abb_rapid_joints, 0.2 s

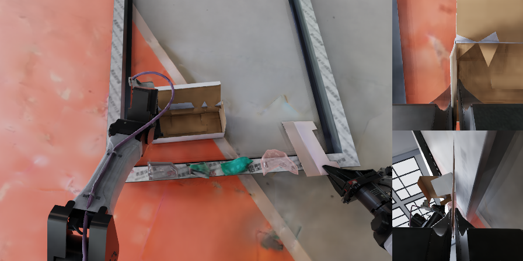R joints -36 110 51 17 -52 65, 407 -339 83, 84 36 -41, -44 -1 -90, 2. L joints -10 134 106 -30 -9 -14, 544 155 29, 55 6 -84, 11 -99 0, 2. Camera 222 16 810, 38 0 -93, 0 -100 0
T_ROB_R: MoveAbsJ [-36.2,109.6,50.9,17.1,-51.9,64.8], vmax, fine, tool0;
T_ROB_R: g_MoveTo 2.0;
T_ROB_L: MoveAbsJ [-10.0,133.8,106.0,-29.8,-9.1,-13.8], vmax, fine, tool0;
T_ROB_L: g_MoveTo 2.0;

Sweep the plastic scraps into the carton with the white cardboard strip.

T_ROB_R: MoveAbsJ [-36.9,103.7,56.3,2.8,-52.1,62.3], vmax, fine, tool0;
T_ROB_R: g_MoveTo 0.0;
T_ROB_L: MoveAbsJ [-10.0,131.7,104.7,-28.9,-9.4,-13.7], vmax, fine, tool0;
T_ROB_L: g_MoveTo 0.5;
